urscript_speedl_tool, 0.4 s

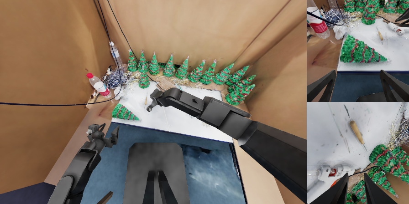R 10 505 334, -29 75 60, -69 -59 41, 28. L -225 460 113, 14 47 87, 99 0 -16, 77. Base. Camera 589, 0 87 50, 100 0 0

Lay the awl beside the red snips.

speedl(in_tool([0.095, 0.051, 0.067, 0.27, 0.07, -0.94]), a=5) # right
rq_move(182) # right
speedl(in_tool([0.000, 0.000, 0.000, 0.00, 0.00, 0.00]), a=5) # left
rq_move(57) # left
set_base([0.000, 0.000, 0.000])
